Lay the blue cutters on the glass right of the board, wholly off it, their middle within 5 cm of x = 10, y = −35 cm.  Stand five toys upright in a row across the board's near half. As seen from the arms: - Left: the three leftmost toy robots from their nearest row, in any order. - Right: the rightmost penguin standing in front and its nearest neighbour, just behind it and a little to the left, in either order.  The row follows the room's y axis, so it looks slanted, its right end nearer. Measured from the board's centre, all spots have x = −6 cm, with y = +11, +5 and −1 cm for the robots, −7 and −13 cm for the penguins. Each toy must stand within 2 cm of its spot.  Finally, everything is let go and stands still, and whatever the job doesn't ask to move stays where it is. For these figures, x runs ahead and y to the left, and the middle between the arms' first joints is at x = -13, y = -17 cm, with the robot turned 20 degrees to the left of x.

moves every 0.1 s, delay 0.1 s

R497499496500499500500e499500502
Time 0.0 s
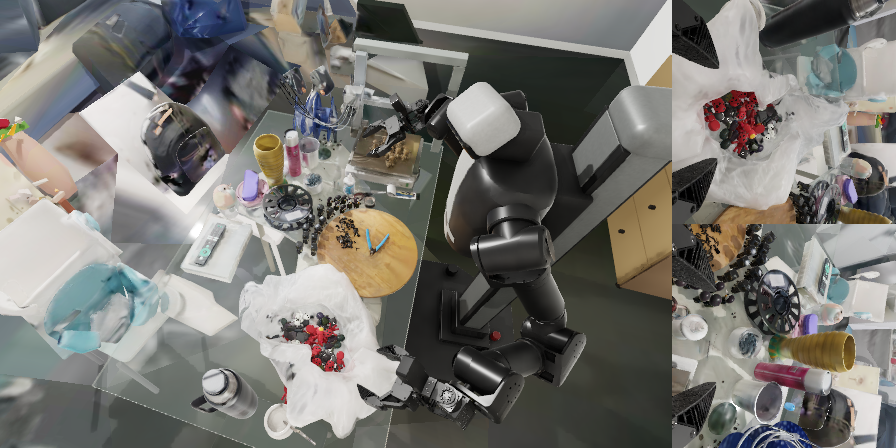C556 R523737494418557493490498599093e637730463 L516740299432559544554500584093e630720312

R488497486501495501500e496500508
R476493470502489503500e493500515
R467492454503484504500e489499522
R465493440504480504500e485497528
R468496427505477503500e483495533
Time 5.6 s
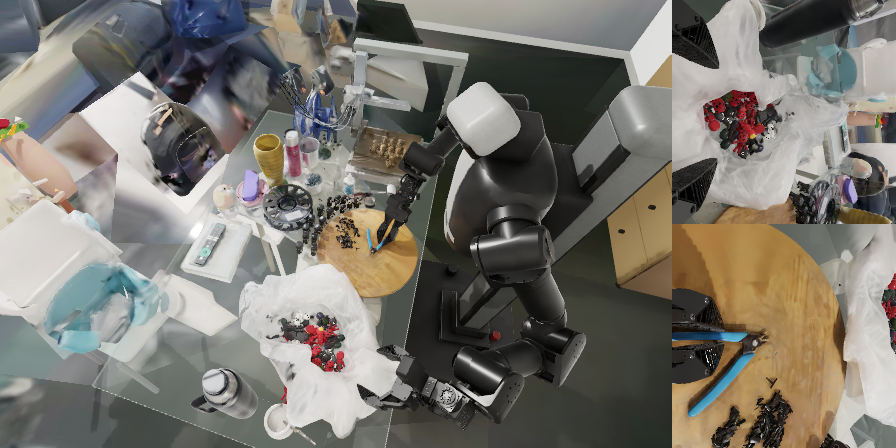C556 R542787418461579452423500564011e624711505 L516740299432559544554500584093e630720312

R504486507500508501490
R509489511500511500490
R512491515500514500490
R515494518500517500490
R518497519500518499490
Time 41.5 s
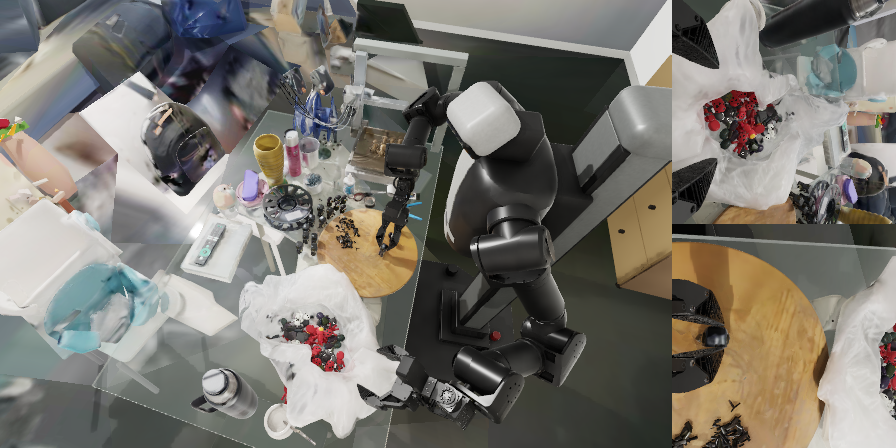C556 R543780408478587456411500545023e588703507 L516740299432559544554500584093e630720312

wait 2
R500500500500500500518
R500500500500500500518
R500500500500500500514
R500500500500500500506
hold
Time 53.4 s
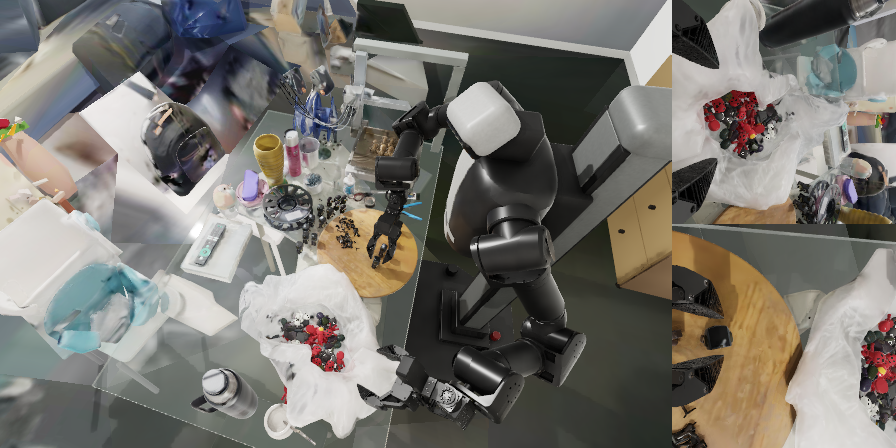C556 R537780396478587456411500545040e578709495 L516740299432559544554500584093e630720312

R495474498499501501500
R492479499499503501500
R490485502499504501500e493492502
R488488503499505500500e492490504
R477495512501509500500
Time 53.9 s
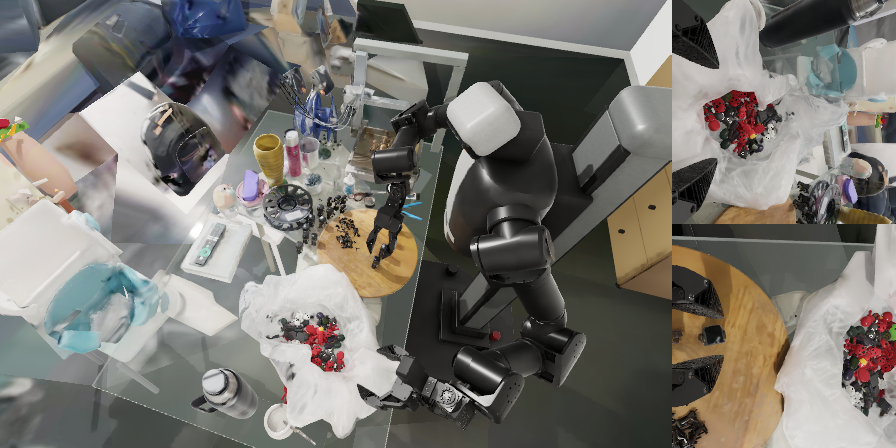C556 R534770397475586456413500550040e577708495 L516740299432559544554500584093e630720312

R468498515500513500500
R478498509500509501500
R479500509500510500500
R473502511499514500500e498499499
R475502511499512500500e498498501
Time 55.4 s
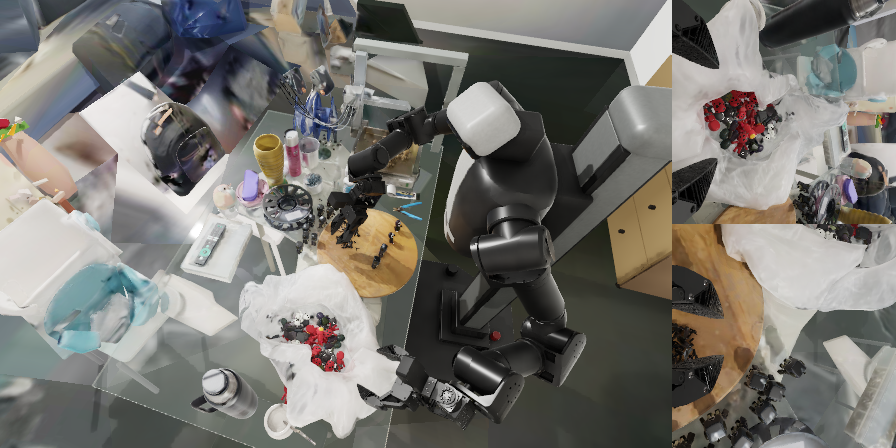C556 R496773415453587481463500593040e574711489 L516740299432559544554500584092e630720312

R474503511500513500500
R476502511500512500500
R480501508499509500500
R482500507499507500500
R484499506500506500500
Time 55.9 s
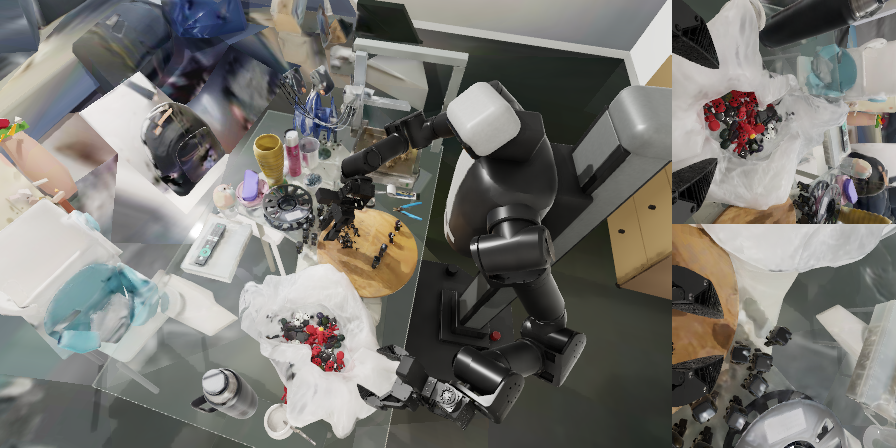C556 R486775420451587490480500598040e572712485 L516740299432559544554500584092e630720312

R486499505500505500500
R489499504500504500500
R491499504500503500500
R492498502500503501500
R493498502
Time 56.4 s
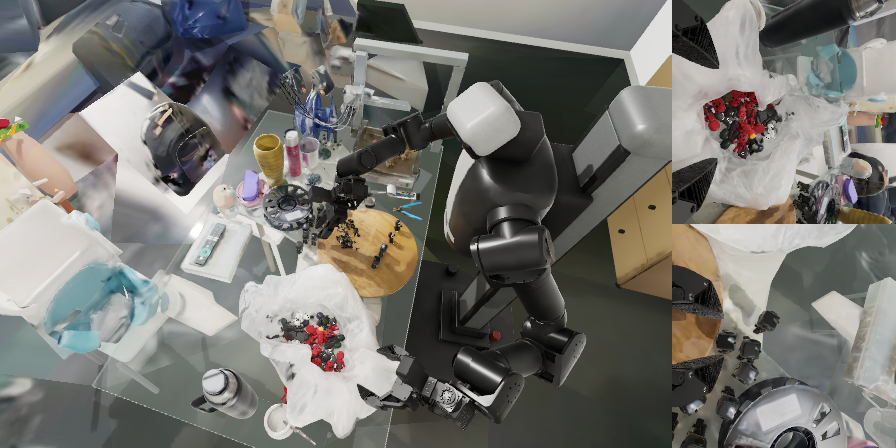C556 R481775423451587494487500599040e570711483 L516740299432559544554500584092e630720312

R494499501499502500500
R493499502
R493498501499502500500
R496498500
R498498499
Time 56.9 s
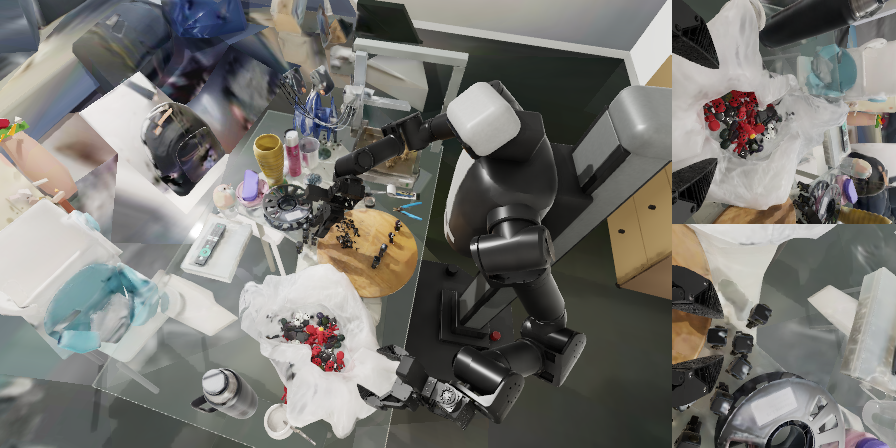C556 R478776424451587495490500599040e569711482 L516740299432559544554500584092e630720312

R499498499
R499498499
R499498499
R499498499
R499498499
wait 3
R499506500
R499512500
R501511500
R503511499
R502511499
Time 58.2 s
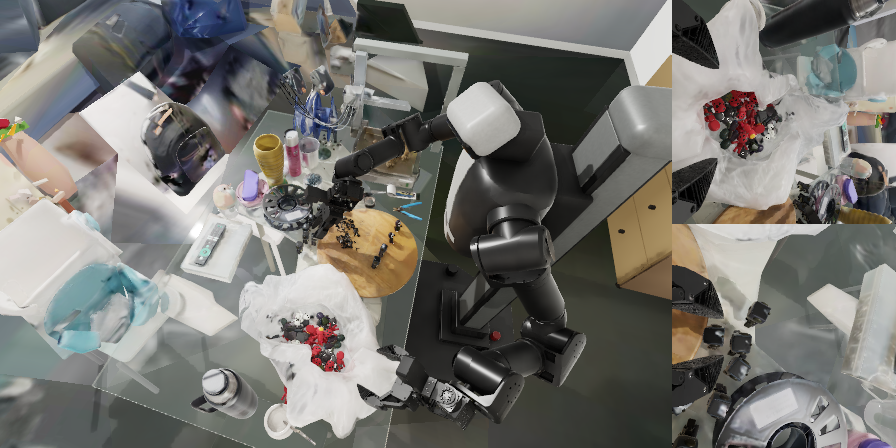C556 R477778424450586495490501600040e569712481 L516740299432559544554500584092e630720312

R503512500
R503510499
R502508499
R502508499
R501509500
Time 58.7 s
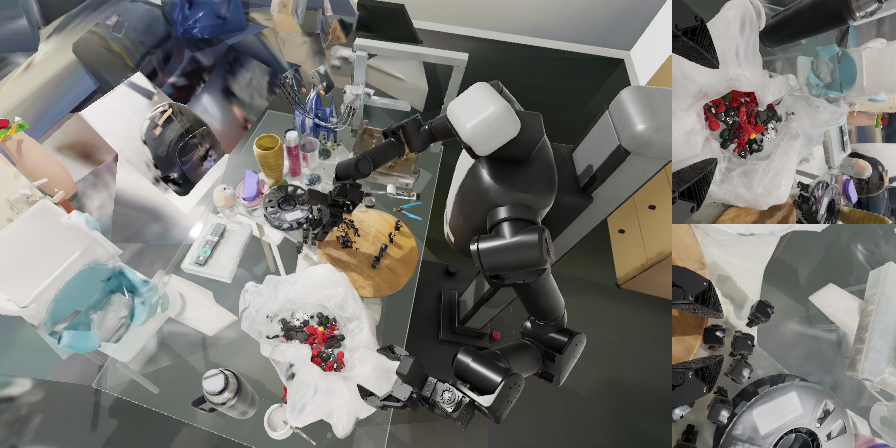C556 R477782424450586495490501600040e569712481 L516740299432559544554500584092e630720312

R502509500
R502506500
R502504499
R501502499
R502502499
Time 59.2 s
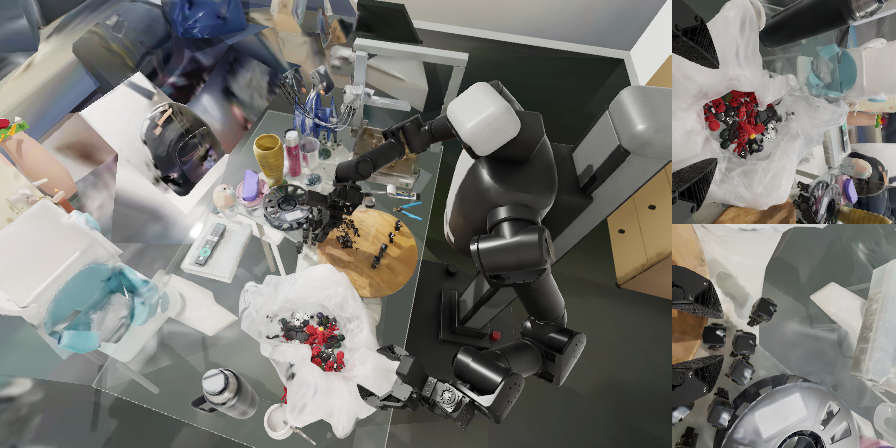C556 R478784424450587495490501600040e570713481 L516740299432559544554500584092e630720312

R502502500
R502502500
R501502500
R501502500
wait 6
R501500500501500500472
R500500500501500500472
R500500499500500500479
R500500499500500500487
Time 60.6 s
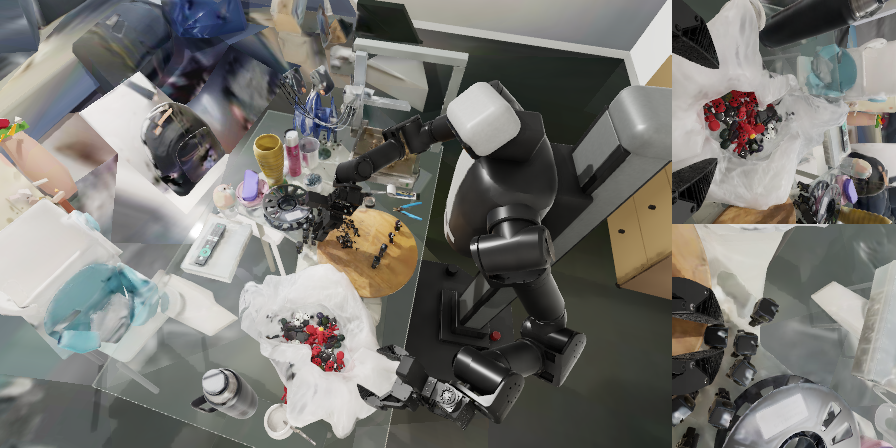C556 R478784424450587495490500600026e569713480 L516740299432559544554500584092e630720312

R500500500500500500487
R500500500500500500487
R499496500
R498492500
R498481500
R497472499
R499472497
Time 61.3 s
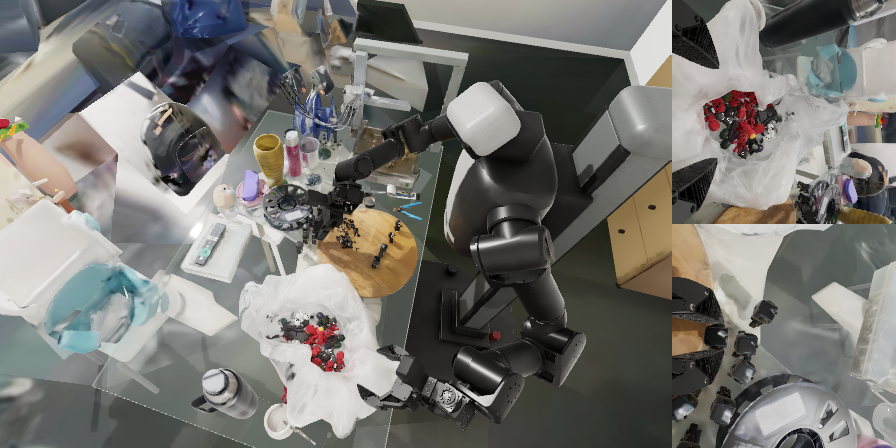C556 R478778423451587495490500600026e569712481 L516740299432559544554500584092e630720312

R503476496
R512482490500496501490
R517485485499493501490
R524492481500490500490
R527497479500489500490
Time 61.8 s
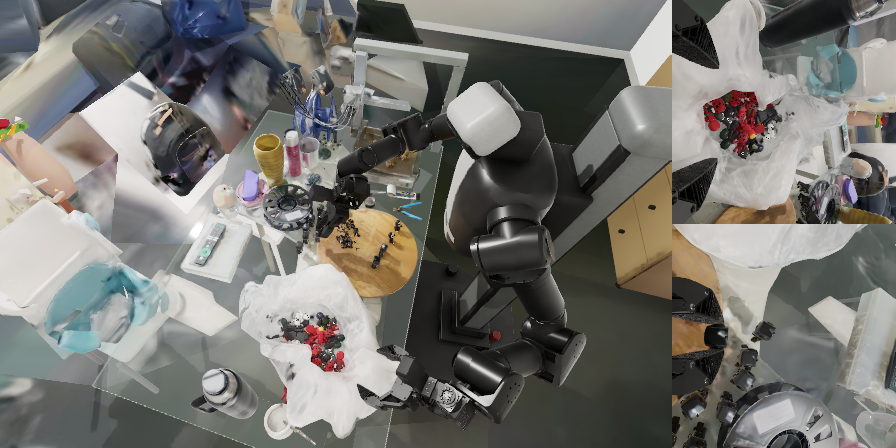C556 R484770417451586491481500598026e570712482 L516740299432559544554500584092e630720312

R527500479500489500490
R528501479500488500490
R528500478500486500490
R527501479500487500490
R526500479500487500490
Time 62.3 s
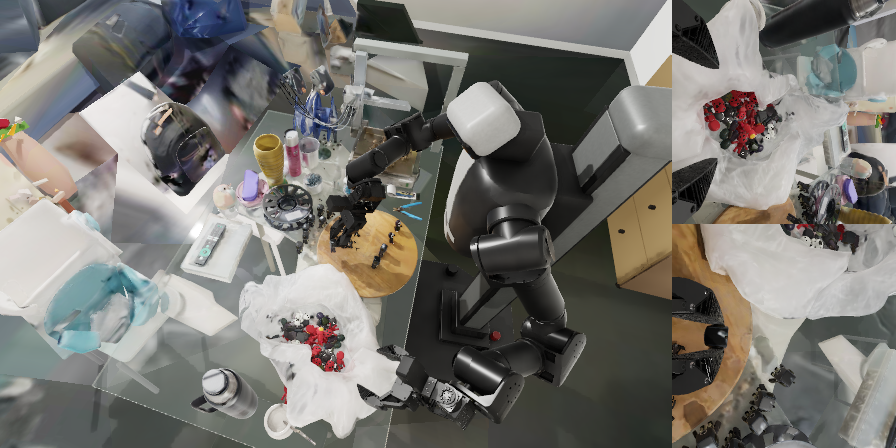C556 R498770406454586480460500592026e572712484 L516740299432559544554500584092e630720312

R528500478500486500490
R525500481500487500490
R524500481501488500490
R526500480501487501490
R526499477500487501490
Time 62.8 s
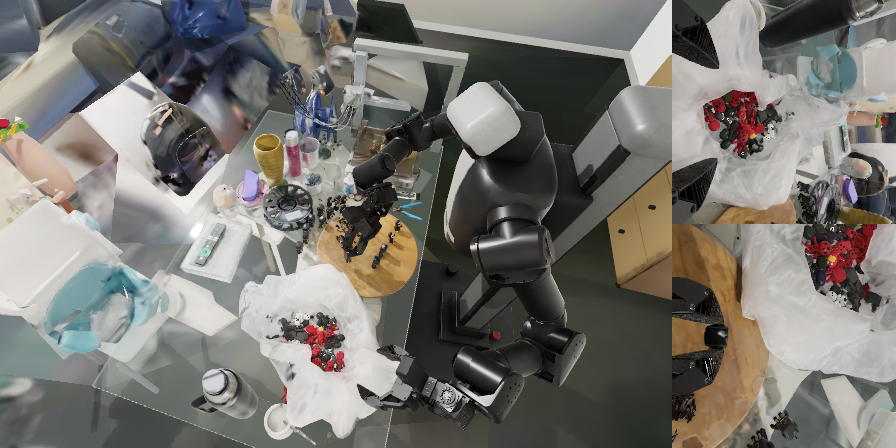C556 R512771395460587470440500580026e572713484 L516740299432559544554500584092e630720312

R526500477500487500490
R526502477500488500490
R524502480500490500490
R519507485499492500490
R513510488499493500490
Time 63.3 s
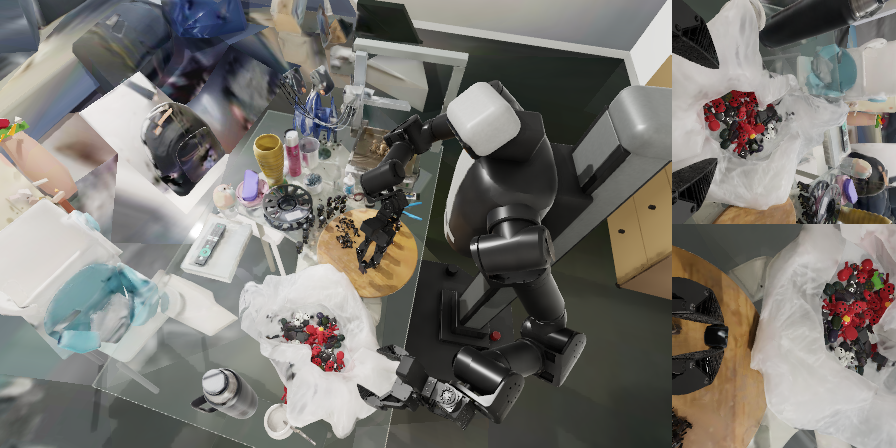C556 R524772385466586463425500567026e571714481 L516740299432559544554500584092e630720312

R511510492500495500490
R506509496
R504508497
R503508498
R502507499
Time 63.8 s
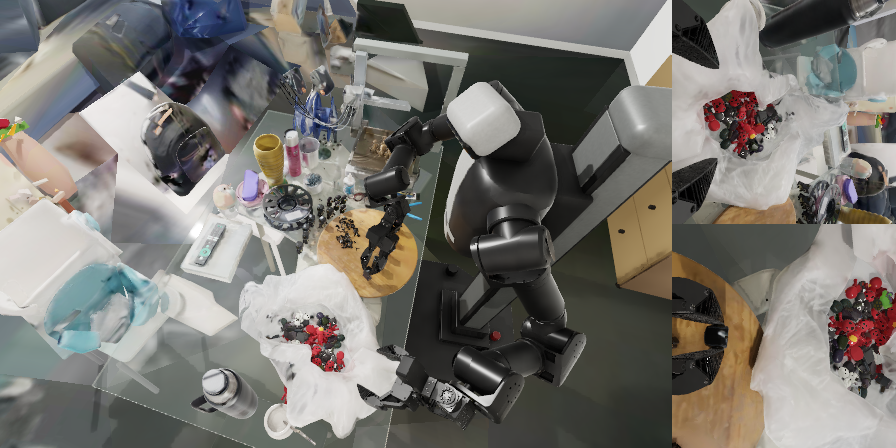C556 R527777383468586461423500563026e572715481 L516740299432559544554500584092e630720312

R502506499
R502506499
R502506500
R501506500
R501504500
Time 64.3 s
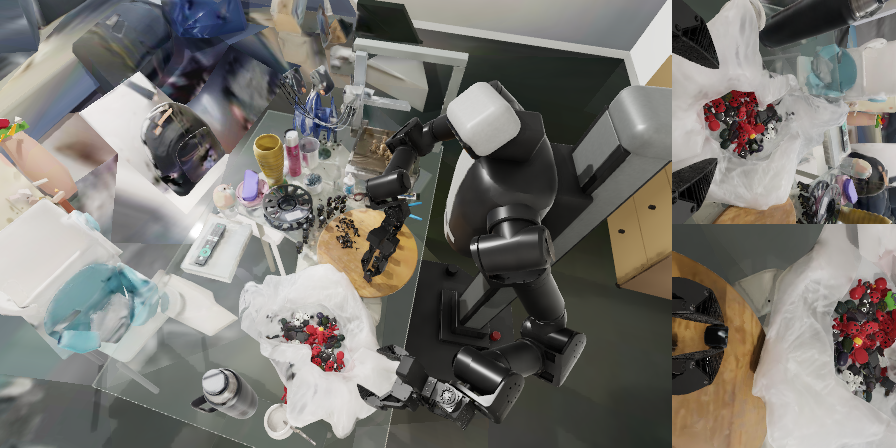C556 R527780382468586461422500563026e573715481 L516740299432559544554500584092e630720312

R501502501
hold
hold
hold
R500500500500499500522
R500500500500499500522
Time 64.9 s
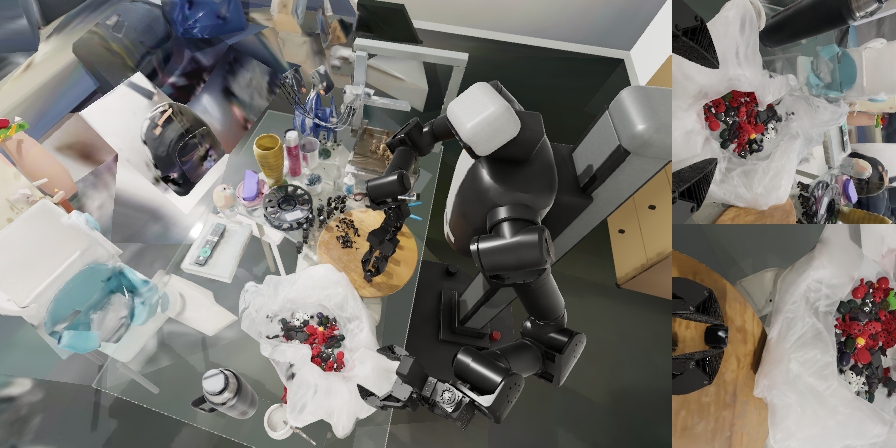C556 R528781382469586461422500563028e573715481 L516740299432559544554500584092e630720312

R499500501501500500517
R499500501501500500507
hold
R499498499
hold
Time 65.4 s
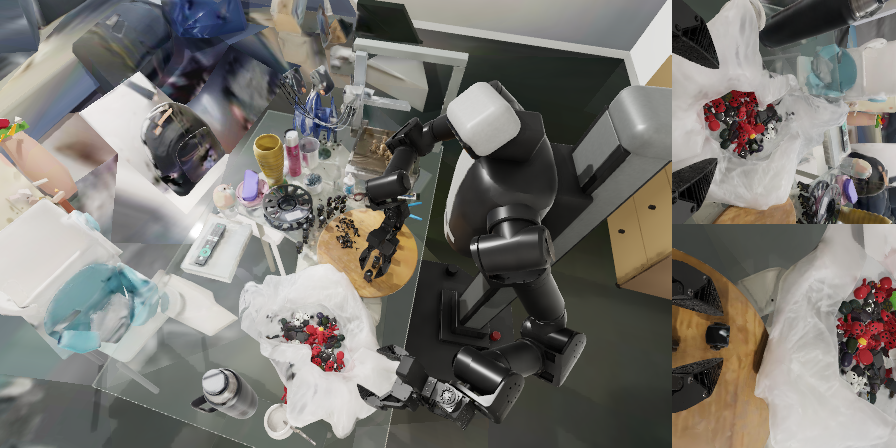C556 R528781383469587462422500563046e572715481 L516740299432559544554500584092e630720312

hold
R499490499
R499482499
R498475500
R500473501
R503470506
R505468510
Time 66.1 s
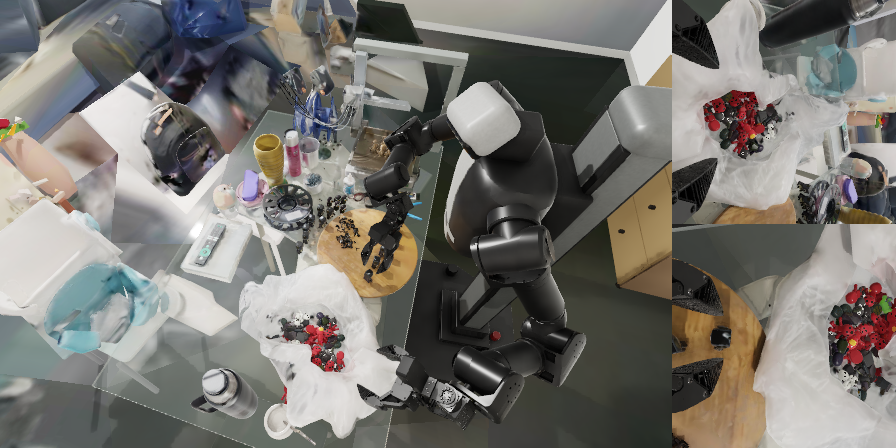C556 R530770384470587462422500562046e571713482 L516740299432559544554500584092e630720312

R508465515
R511461518e495480523
R505475512e495484517
R499493505
hold
